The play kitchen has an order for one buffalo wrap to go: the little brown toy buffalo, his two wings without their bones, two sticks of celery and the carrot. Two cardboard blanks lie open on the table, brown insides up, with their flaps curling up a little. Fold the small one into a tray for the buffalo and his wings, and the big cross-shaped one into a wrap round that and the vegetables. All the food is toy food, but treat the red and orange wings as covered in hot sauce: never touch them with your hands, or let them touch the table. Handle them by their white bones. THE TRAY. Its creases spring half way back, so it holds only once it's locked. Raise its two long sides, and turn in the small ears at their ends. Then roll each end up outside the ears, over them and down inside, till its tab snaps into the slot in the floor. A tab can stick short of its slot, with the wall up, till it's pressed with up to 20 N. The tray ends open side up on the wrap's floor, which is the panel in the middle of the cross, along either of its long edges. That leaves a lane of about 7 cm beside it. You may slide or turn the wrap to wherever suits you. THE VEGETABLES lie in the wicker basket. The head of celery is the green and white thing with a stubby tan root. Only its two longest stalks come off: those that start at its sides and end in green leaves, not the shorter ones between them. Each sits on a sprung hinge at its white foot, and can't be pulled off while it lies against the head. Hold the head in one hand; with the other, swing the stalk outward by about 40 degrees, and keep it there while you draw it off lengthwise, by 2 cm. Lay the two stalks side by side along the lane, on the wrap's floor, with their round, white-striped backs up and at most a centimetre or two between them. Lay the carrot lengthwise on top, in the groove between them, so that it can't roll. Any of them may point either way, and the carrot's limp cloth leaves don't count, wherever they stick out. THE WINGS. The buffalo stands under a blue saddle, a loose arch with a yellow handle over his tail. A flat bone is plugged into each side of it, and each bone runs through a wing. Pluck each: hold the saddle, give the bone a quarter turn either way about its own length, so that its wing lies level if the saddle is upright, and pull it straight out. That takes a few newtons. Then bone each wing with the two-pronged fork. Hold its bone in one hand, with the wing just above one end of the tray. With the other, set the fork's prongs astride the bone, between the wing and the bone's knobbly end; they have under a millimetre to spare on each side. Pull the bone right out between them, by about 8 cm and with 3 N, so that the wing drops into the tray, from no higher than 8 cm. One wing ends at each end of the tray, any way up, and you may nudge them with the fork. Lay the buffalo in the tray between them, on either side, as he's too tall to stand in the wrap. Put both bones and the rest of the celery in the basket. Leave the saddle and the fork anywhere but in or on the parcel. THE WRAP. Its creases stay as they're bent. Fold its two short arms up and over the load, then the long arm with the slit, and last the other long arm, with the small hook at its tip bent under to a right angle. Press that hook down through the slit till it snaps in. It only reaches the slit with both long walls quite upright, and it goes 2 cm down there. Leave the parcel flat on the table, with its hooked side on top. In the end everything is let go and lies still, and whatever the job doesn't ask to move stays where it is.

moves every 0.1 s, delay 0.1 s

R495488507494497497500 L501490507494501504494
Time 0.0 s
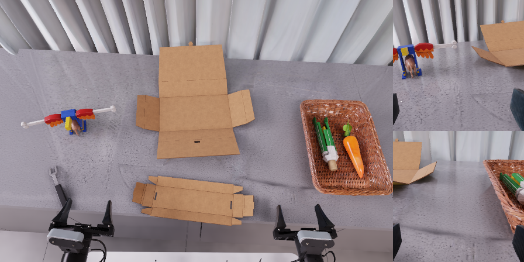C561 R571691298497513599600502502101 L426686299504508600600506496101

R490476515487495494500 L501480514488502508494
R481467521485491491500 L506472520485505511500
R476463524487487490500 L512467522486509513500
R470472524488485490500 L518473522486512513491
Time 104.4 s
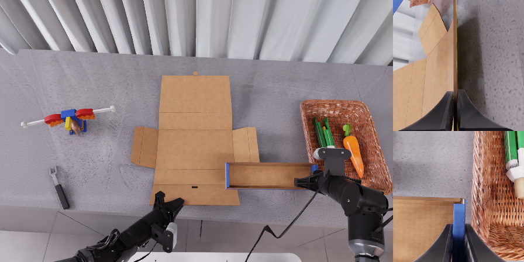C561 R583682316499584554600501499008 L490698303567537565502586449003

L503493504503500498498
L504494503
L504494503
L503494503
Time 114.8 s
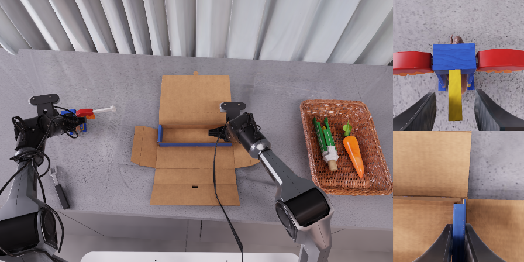C561 R530708362499592539600501500008 L394690362487582555597501523034

R499507501 L499507505
R500506500 L499504503
R500504500499500501515 L500502502500500501484
R500502500499500501515 L500501502500500501484
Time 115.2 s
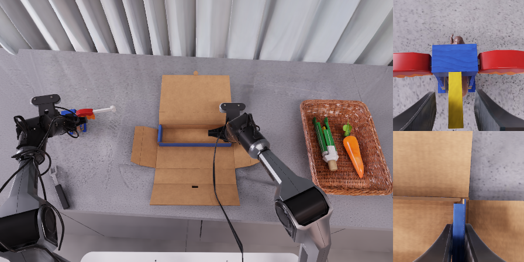C561 R529709362499592539600501499009 L394691363487583555597501523030

R500501500500500501511 L500501502501500500492
L500501502
L500501502
L501502502
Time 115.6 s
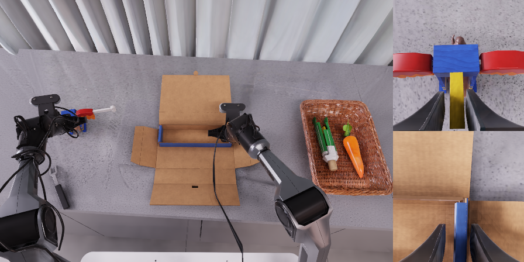C561 R529709362499592539600501499022 L394691363486583555597501523018

L501502502500500500494
L501502502500500500494
L501502502
L501502502
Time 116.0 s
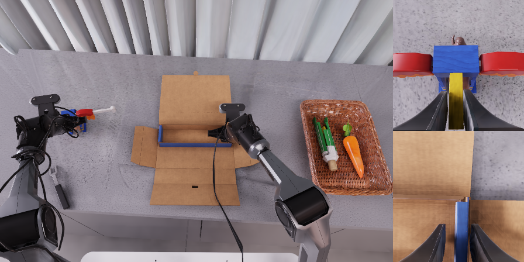C561 R529710362499592539600502499022 L394691363486582555597501523013

L501502502
hold
L500500501501500500495
L500499501501501500495
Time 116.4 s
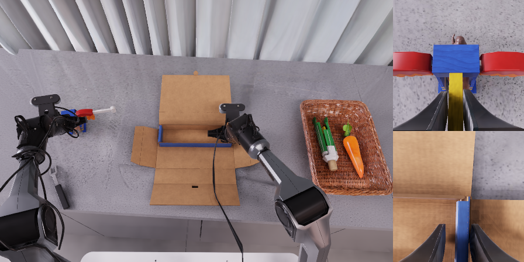C561 R529710362498592539600502499022 L394692363486583555597501524012

hold
hold
hold
L501500501500501501488
hold
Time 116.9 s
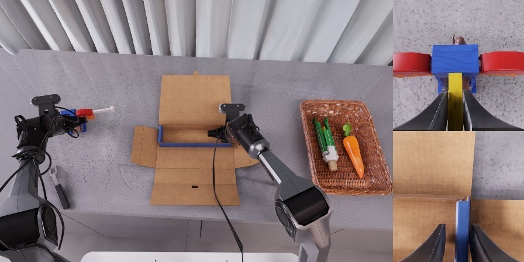C561 R529710362498592539600502499022 L394692363486583555597501523012

hold
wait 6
R500485499500500500508 L500495499
R501471499500500500508 L500490499
R501473499500500499505 L500490499
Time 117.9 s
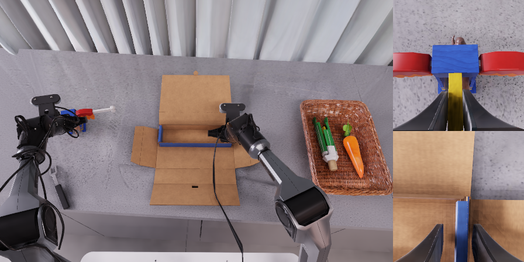C561 R529708362498592539600502499027 L394692363486582555597501523012

R501468500507500499511 L500478499
R501465501513500499511 L501467498
R490467499511502507505 L501458497
R476473498506503516500 L501456496
